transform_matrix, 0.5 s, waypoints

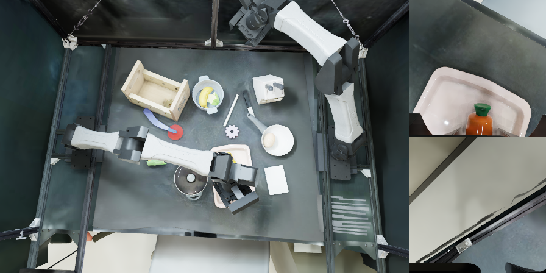R 400 -91 128, 43 12 -89, -53 -77 -36, 72. L -141 -72 17, -42 -23 -88, -50 86 2, 48. Camera -185 8 983, 23 1 -97, 4 -100 0
right matrix: 0.728 -0.530 0.434 0.400 -0.629 -0.768 0.118 -0.091 0.271 -0.359 -0.893 0.128; gripper: 0.072
left matrix: -0.755 -0.504 -0.420 -0.141 -0.449 0.864 -0.228 -0.072 0.478 0.016 -0.878 0.017; gripper: 0.048

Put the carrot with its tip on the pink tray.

right matrix: 0.729 -0.530 0.433 0.400 -0.629 -0.768 0.120 -0.091 0.269 -0.360 -0.893 0.128
left matrix: -0.739 -0.505 -0.445 -0.139 -0.388 0.860 -0.331 -0.060 0.550 -0.072 -0.832 0.109; gripper: 0.060
